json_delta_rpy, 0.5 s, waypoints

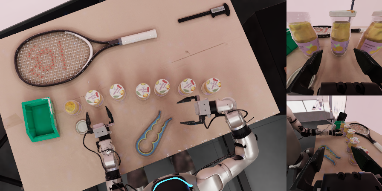R 260 -136 209, 16 94 -31, 99 -17 -1, 71. L 377 181 54, 99 -2 -10, -2 -100 0, 79. Camera 250 20 1392, 10 -3 -99, -32 -95 0

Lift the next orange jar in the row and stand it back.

{"right": {"position": {"x": -0.4, "y": -0.9, "z": 0.8}, "rotation": {"roll": 0.1, "pitch": 0.1, "yaw": 0.0}}, "left": {"position": {"x": 1.7, "y": -7.6, "z": 5.5}, "rotation": {"roll": 0.0, "pitch": -1.5, "yaw": -1.2}, "grip": 0.98}}
